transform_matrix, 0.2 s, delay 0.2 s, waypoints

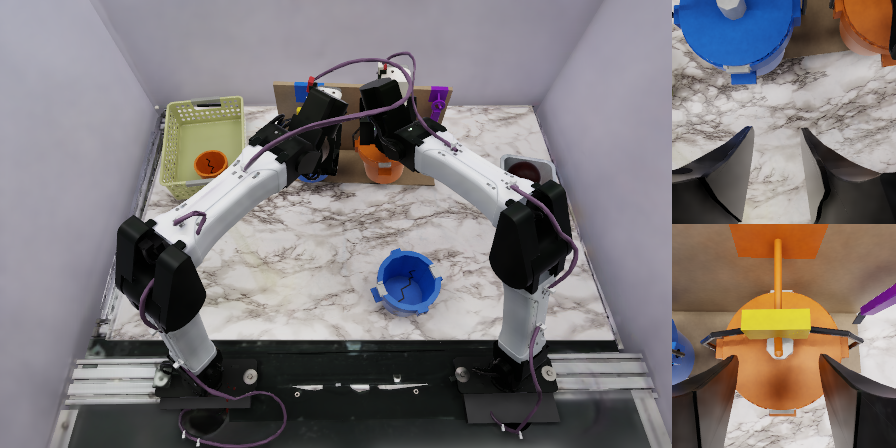R 500 -77 203, 86 -8 -51, -6 -100 6, 66. L 399 74 222, 73 -10 -68, -16 -99 -3, 39. Camera -109 44 852, 49 -1 -87, -1 -100 0
right matrix: 0.511 -0.060 0.858 0.500 0.019 -0.997 -0.081 -0.077 0.860 0.058 -0.508 0.203; gripper: 0.066
left matrix: 0.669 -0.161 0.726 0.399 -0.132 -0.986 -0.098 0.074 0.731 -0.031 -0.681 0.222; gripper: 0.039

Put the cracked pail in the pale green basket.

right matrix: 0.465 -0.065 0.883 0.460 -0.019 -0.998 -0.064 -0.091 0.885 0.012 -0.465 0.233
left matrix: 0.629 -0.188 0.754 0.359 -0.126 -0.982 -0.140 0.035 0.767 -0.007 -0.641 0.222; gripper: 0.038
